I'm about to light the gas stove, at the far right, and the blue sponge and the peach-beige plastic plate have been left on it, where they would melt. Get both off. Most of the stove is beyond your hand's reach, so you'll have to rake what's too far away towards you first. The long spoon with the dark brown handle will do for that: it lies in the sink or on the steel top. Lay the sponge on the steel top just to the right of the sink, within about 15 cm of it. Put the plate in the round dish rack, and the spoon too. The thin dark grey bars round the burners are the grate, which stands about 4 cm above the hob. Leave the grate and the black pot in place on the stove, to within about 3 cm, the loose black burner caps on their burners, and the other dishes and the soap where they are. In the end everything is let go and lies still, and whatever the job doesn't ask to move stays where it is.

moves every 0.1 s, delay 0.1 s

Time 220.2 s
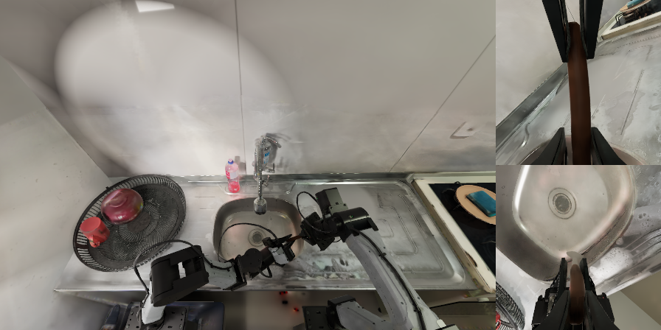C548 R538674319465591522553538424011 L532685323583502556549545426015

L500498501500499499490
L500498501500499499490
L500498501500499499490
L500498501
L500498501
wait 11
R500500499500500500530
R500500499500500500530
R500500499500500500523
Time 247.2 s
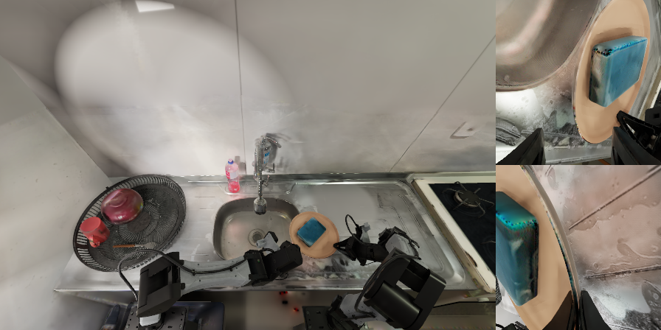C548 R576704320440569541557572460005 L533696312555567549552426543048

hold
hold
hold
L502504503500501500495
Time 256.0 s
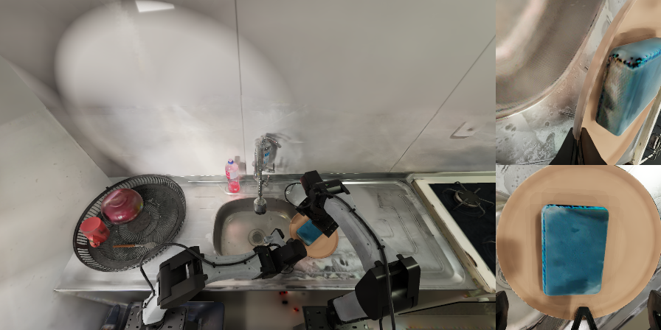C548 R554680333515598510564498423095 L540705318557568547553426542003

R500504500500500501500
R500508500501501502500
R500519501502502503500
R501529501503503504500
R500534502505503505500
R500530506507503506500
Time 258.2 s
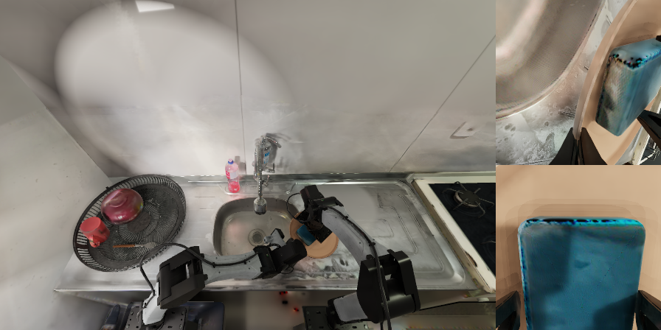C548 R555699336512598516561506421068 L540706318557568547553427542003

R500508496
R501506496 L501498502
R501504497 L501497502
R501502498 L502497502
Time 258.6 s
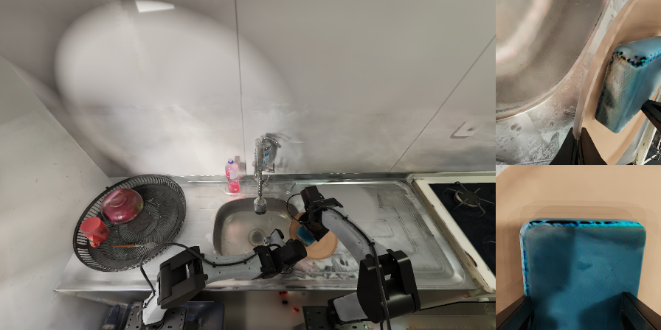C548 R555701336511598517561507421057 L539706317556569546554427542003

R501501498 L502496502
R501501498 L502496502
L502496502
L502496502
L502496502
L502496502
L502496502
L501496502
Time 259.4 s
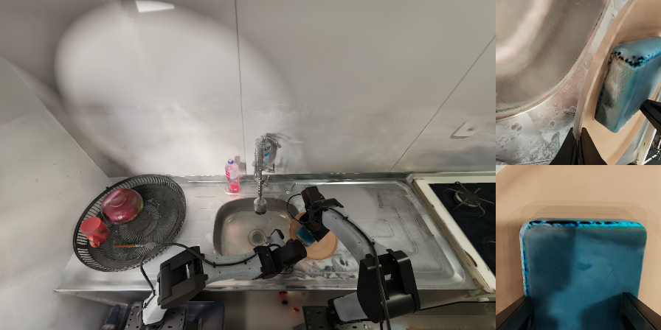C548 R555701335510598517561507421057 L540706317556569546554427542003

L501497502
L501497502
L501497502
L501497502
L501497502
L501497502
L501497501
L501497501
L501498502
L501498501
L501498501
L500498501
L500498501
L500498501
hold
L500498501
hold
R499500499499500500536
R499500499499500500536
R499500500499500501520 L500498502
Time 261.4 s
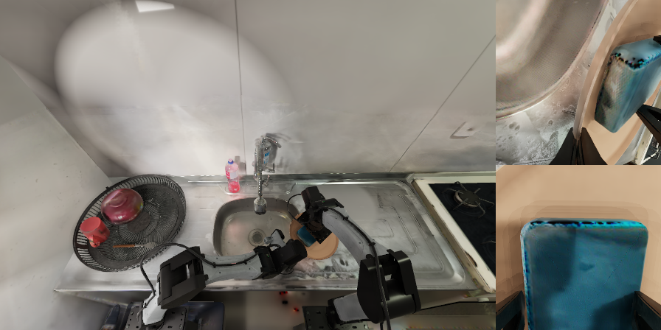C548 R556701335511598515561506421082 L540705318557567547553426542003

R498499505 L497505497
R498498508503500501500 L493510494497502505498
R498498508503500501500 L494510494497502505498
R498498508503500501500 L494510494497502505498
R498498507 L494510495497502504498
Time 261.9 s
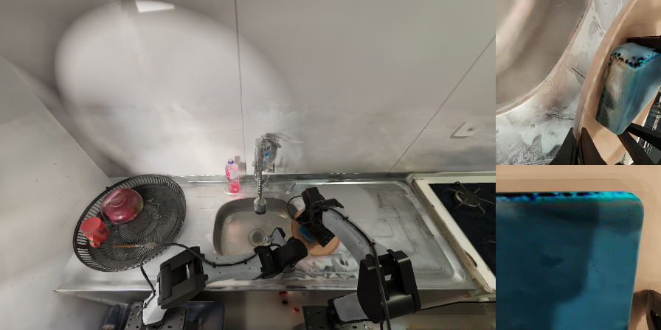C548 R556702333511599513561504421092 L542703319559564550549423541003

R498498506 L495509495497502504498
R499498505 L496507496498502503498
R499498505 L498505496498502502498
R499498504 L499503496
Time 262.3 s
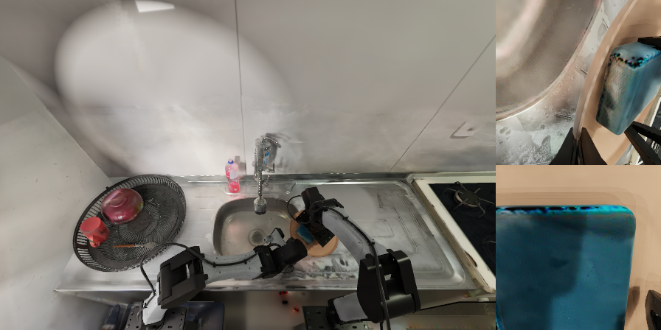C548 R556702334510598514561505421092 L540705319557567548552426542003

R500498503 L500502497
R500498502
hold
hold
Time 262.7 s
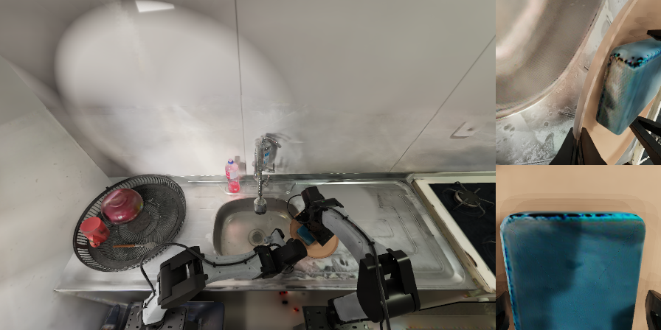C548 R555701335510598515561506421092 L540706318557568547553426542003

hold
hold
R499501501
R499503502
R499503502
R499502501
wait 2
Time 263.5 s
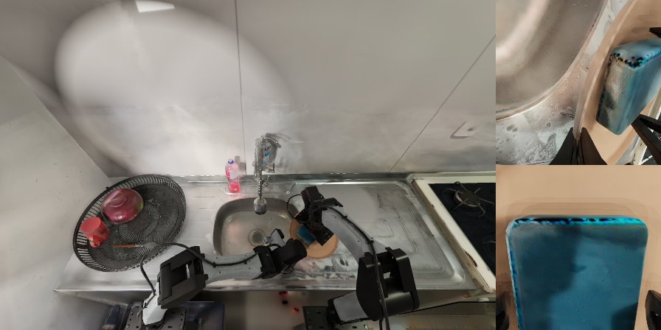C548 R555702335510598515561506421092 L540706318557568547553427542003

R499501500500500500467
R500501500500500500467
R500501500500500500482
hold
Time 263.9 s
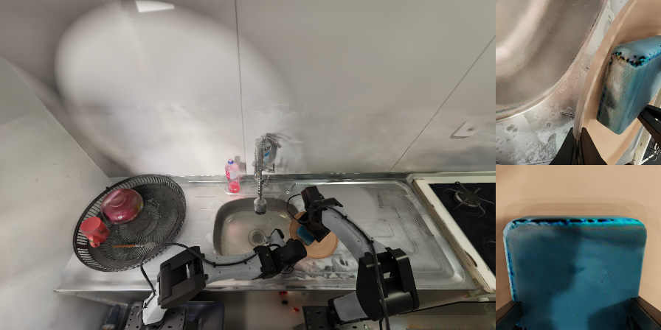C548 R555702335510598515561506421063 L540706318557568547553427542003

hold
hold
R500501500500500500506
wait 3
R501495500
R502490500
R504479501
R506468503499498500500
R512465504499494499500 L493500498
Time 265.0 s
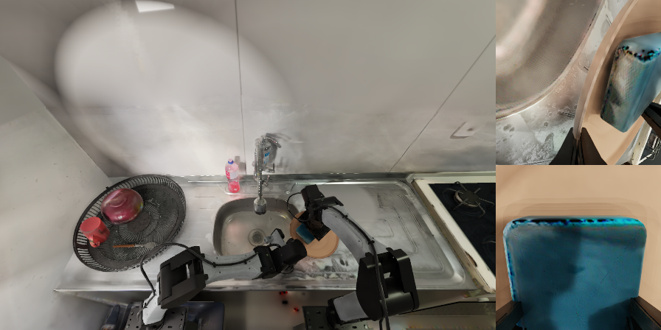C548 R555699337510598517561507421063 L540706318557567547552426542003

R516468502497490498500 L487501496
R519481499495485497500 L473501492
R519490499494481497500 L465499489
R515497498494483498500 L471498491501499500498
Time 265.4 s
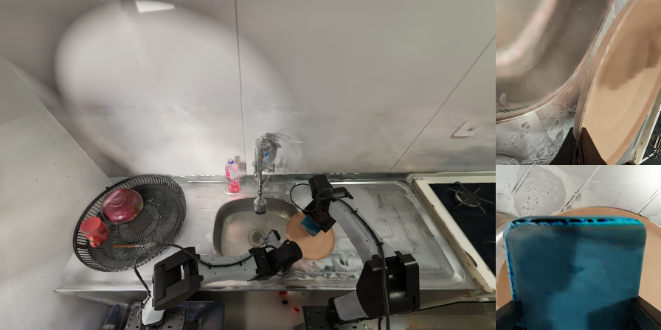C548 R560690340510598518566507425063 L534706316557568547553427542003

R513499500495483498500 L472496493
R511498502496482498500 L470497494501498499498
R513497505497482498500 L459502493501497501498
R510497504498485499500 L470501495501497501498
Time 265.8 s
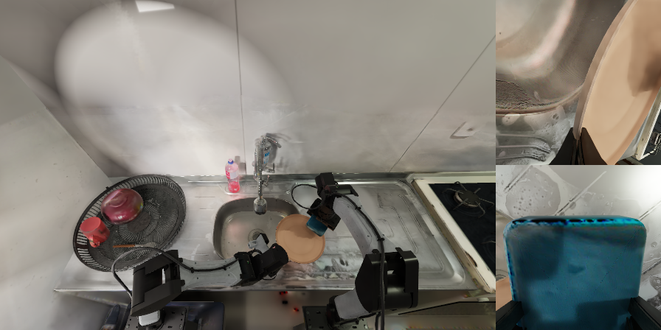C548 R564690341509598515576503436063 L523705313557568547553426542003

R510497504498485499500 L471499497501496500498
R510497504498485499500 L468500498500495499498
R512497506498484499500 L457503497500494500498
R509497504499487499500 L467502499500495500498
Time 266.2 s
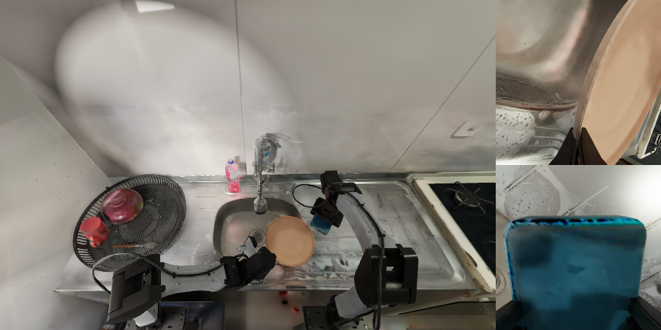C548 R568690343509599515584501446063 L512704310556567548552426542003

R507500503499487499500 L468500503499494500498
R506503503499487499500 L465501504499494500498
R508506505499487499500 L455503503498493501498
R507505504499490500500 L466504502498494501498
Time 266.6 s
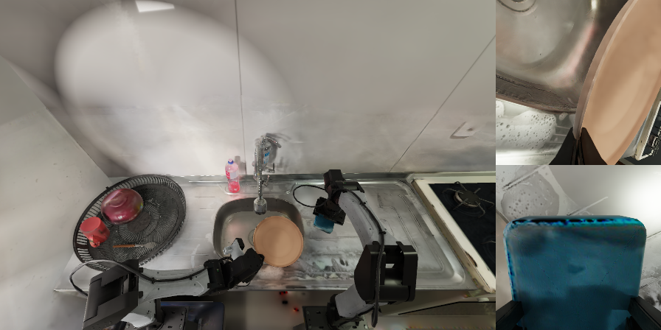C548 R570691344508599514589499455062 L501703309555566551550425543003

R504509503500490500500 L468503506497495502498
R502513502500491500500 L464505509496495504498
R502518501500491500500 L455507511495495505498
R502522500499492501500 L454505512493497506498
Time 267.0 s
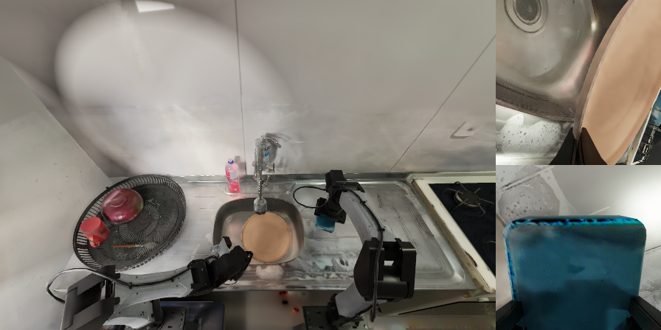C548 R571694345508599515593498463062 L491700312554564554545424546003

R502523501500492501500 L457504512492499506498
R501523501500492501500 L458505512491501506498
R500517501500494501500 L469511504492502507498
R500516502501494501500 L470512501491503507498
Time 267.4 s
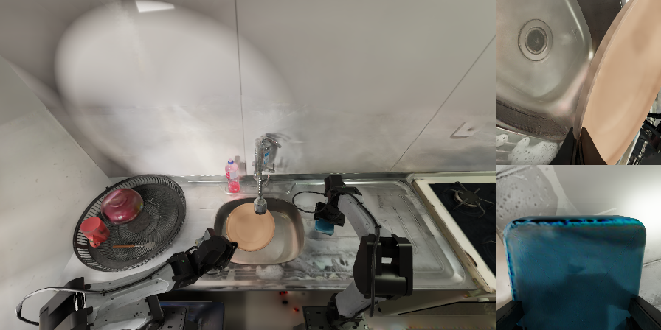C548 R572701345507599514595498469062 L477695320550565557541424551003

R501517502501494500500 L468512502490502506498
R501521500500494500500 L461508506490501505498
R501518500500495501500 L469507504492501504498
R501517500500496501500 L471508500492502504498
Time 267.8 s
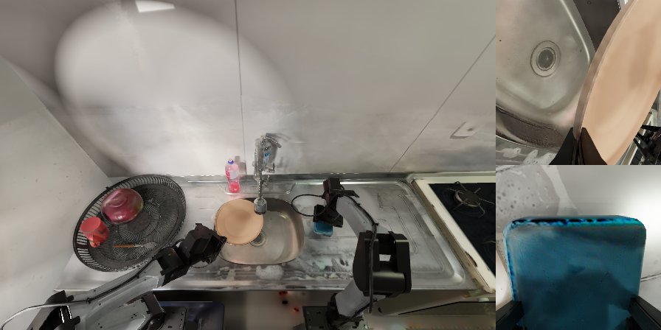C548 R572706346507599515596498473062 L466693325547568556540427555003

R501516500500496501500 L470508500491502504498
R501518500500496501500 L464504504491500503498
R500515499500496501500 L472504502492500503498
R500513498500497501500 L475501501493501502498
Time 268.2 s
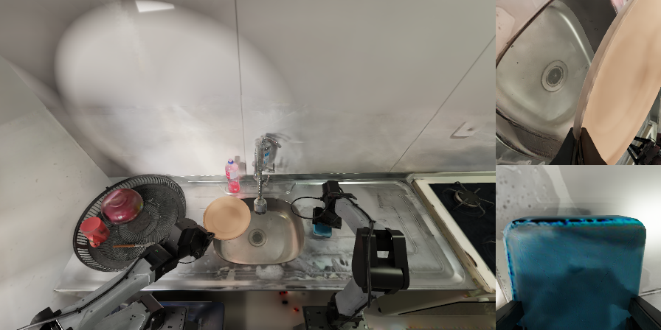C548 R572710346506599515597498476062 L454693328543571556539430559003

R500511499 L474497504494500501498
R501512499 L467492509494498500498
R501511498 L475492507496499500498
R500509497 L477493505495500499498
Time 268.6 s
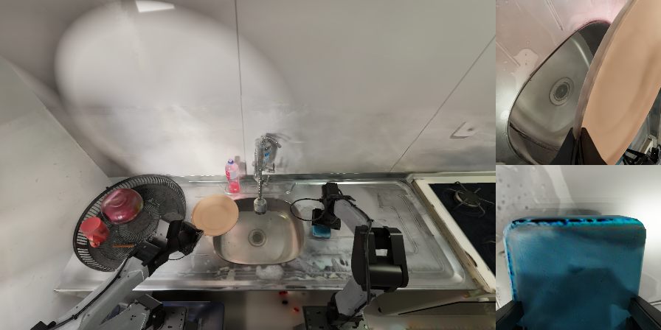C548 R572713347506599516597498477062 L443692331538573556536432564003

R500507497 L474495504495499499498
R500506497 L467493507495497499498
R500506496 L476494505496498499498
R500505495 L478494504496499499498
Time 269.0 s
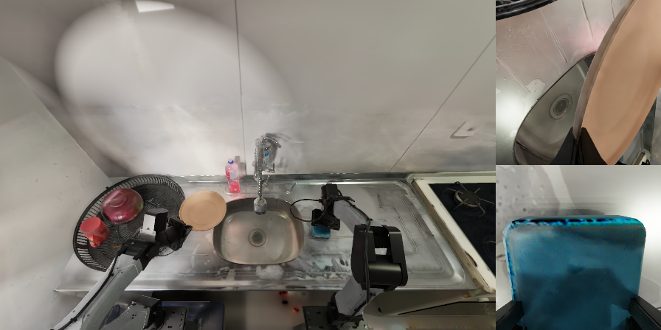C548 R572714347506598517597498477062 L431690334533574558532433567003

R500505495 L475496505495498499498
R500504495 L467495508495496500498
R500504495 L475497507495497500498
R500503496 L477499505495498499498
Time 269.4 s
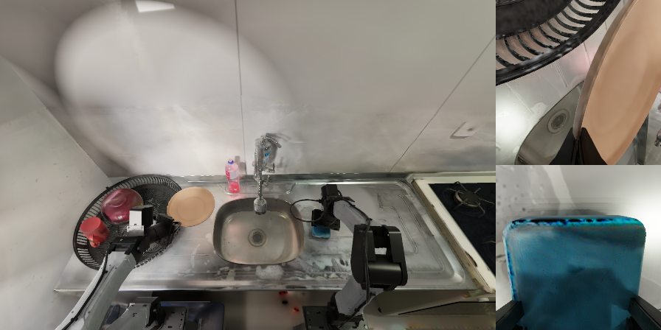C548 R572715347506598516597498477062 L420687337527574561528433569003

R500502497 L474500504495497499498
L465499506495495499498
L474500505495497499498
L475500505495497498498
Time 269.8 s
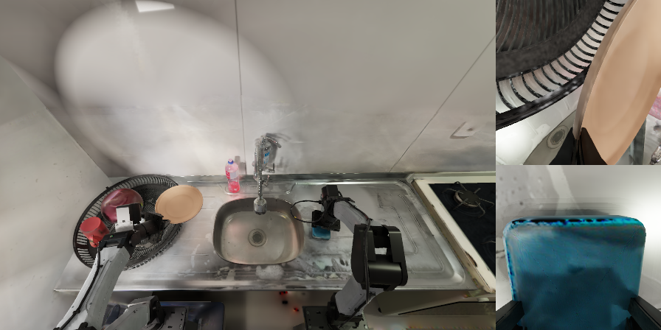C548 R572716346505599516598499478062 L409686339521576562523435572003

L473501504495497498498
L465501505495495498498
L474501504496496498498
L476506503495497498498
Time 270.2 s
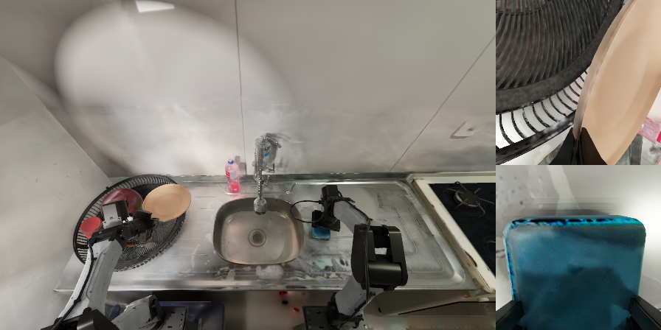C548 R572716346505599516598499478062 L397685341514577562519437575003

L473510502495497498498
L471512503495496498498
L474522503496497498498
L481530504498498498498
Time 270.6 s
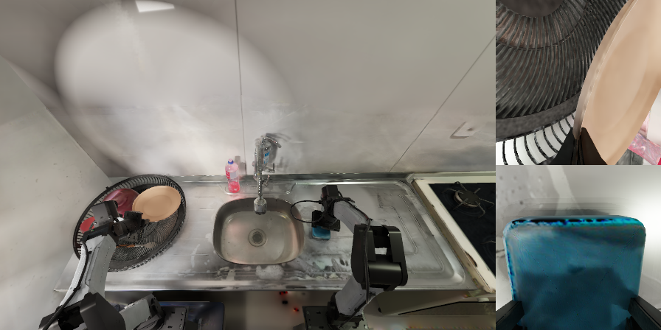C548 R572716346505599516598499478062 L388688340508580560514439578003

L486529505
L494535502498500496498
L499533503499501496498
L502532504499502496498
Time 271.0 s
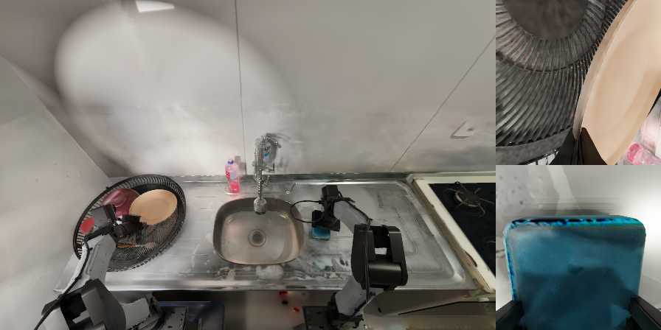C548 R572716346505599516598499478062 L383696341506580559513440579003

L503529503499502496498
L502521504500502496498
L503518503500501496498
L503517502499501496498
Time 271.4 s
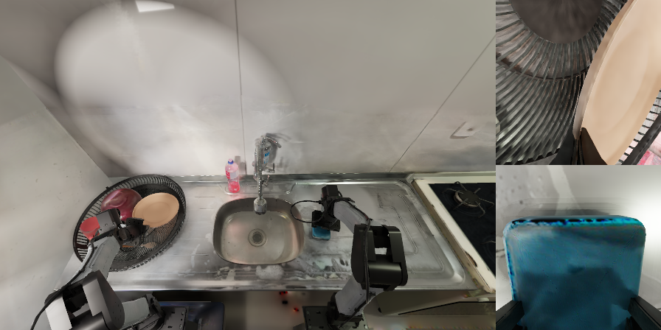C548 R572716346505599515598499478062 L382702341506580560514440579003

L504519501498501495498
L504519500498501495498
L505520499498501495498
L505516499498501495498
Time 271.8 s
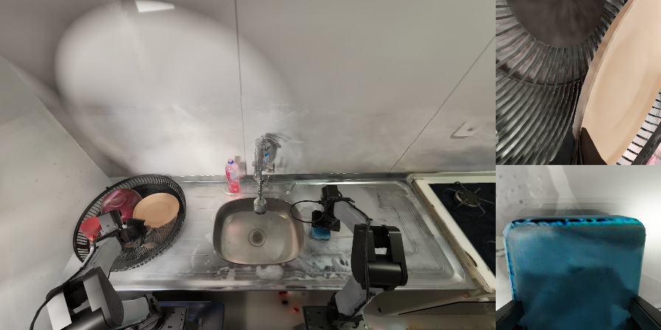C548 R572716346505599515598499478062 L382705342505579561514439578003

L505516499497501495498
L505515500497501495498
L505515499497501495498
L505514498497501495498
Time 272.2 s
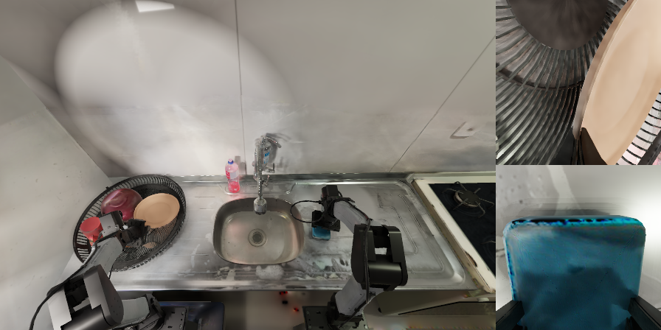C548 R572716346505599515598499478062 L382706342505579561514439578003

L506513497497501495498
L506512498497501495498
L506512497497501494498
L506511497497501494498
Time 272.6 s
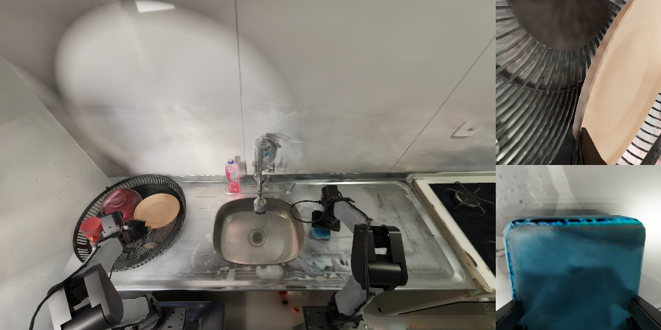C548 R572716346505599515598499478062 L382707342505579561514439578003

L505510497497501495498
L504506498498501496498
L503503498
L501501499
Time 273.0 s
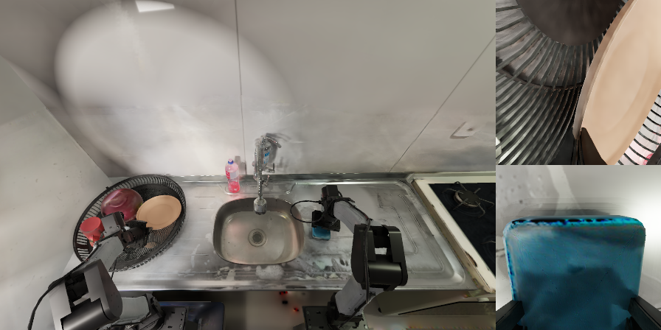C548 R572716346505599515598499478062 L383709342509580559513440579003

L501500499
hold
hold
hold
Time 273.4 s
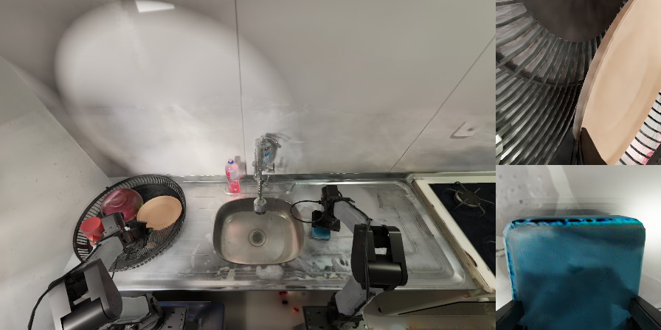C548 R572716346505599515598499478062 L383710341510580559512440579003

hold
hold
L499499501
L499498501
R500500500500500500532 L499498501501500501524
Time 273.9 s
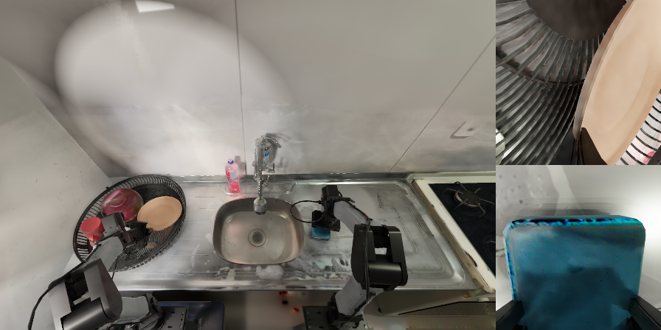C548 R572716346505599515598499478062 L384710341510581558512441580003

R500500500500500500532 L499499501501500501524
R500500500500500500519 L499498501501500501517
L499499501
L499499501
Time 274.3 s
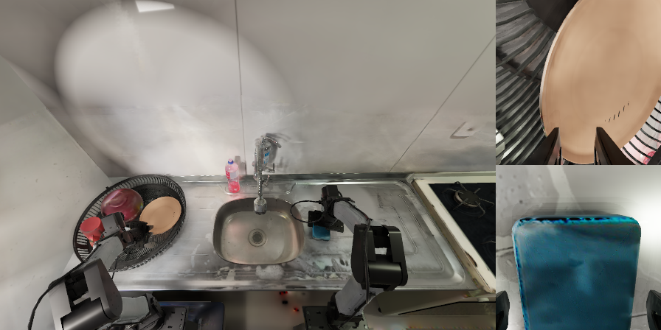C548 R572716346505599515598499478093 L384710341510580558512441580025

hold
hold
hold
R500497500 L500498499
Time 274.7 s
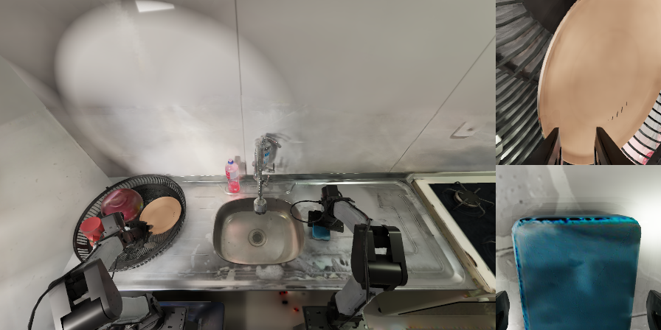C548 R572716346505599515598499478093 L383710342510580559512440579025

R500493500 L499497497
R501484500 L499494494
R501474501 L499490491
R503460501 L500486488
R505448501503500499500 L500483485
